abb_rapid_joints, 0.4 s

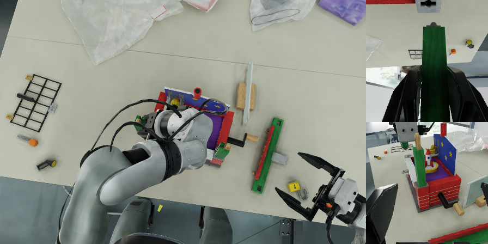R joints -57 -105 98 3 108 -47 77, 233 -220 193, 44 89 -13, 90 -44 -1, 82. L joints -140 14 -128 7 -41 57 -82, 280 96 171, 7 63 -77, -99 13 2, 22. Camera 141 -16 837, 24 4 -97, 17 -98 0
T_ROB_R: MoveAbsJ [-57.0,-105.3,97.9,3.2,108.2,-46.6,77.3], vmax, fine, tool0;
T_ROB_R: g_MoveTo 81.8;
T_ROB_L: MoveAbsJ [-140.4,14.4,-128.5,6.5,-41.4,57.4,-81.7], vmax, fine, tool0;
T_ROB_L: g_MoveTo 21.9;

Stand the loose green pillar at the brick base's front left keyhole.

T_ROB_R: g_MoveTo 82.5;
T_ROB_L: MoveAbsJ [-139.7,11.2,-130.0,9.7,-47.5,57.4,-77.4], vmax, fine, tool0;
T_ROB_L: g_MoveTo 0.0;
